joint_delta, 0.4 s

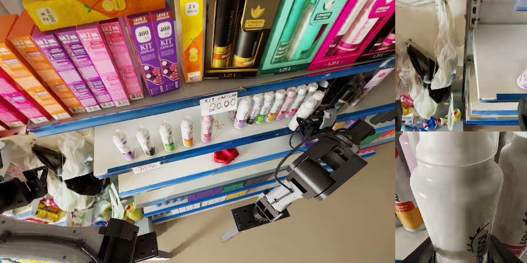R joints -69 89 51 -10 -69 -44, 266 -510 82, 96 10 -27, 10 -99 -3, 43. L joints 70 65 88 -86 51 56, 190 388 253, 83 0 -56, 1 -100 1, 98. Camera -81 18 707, 53 -14 -84, -25 -97 0

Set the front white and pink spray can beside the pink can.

R500486517472498499457
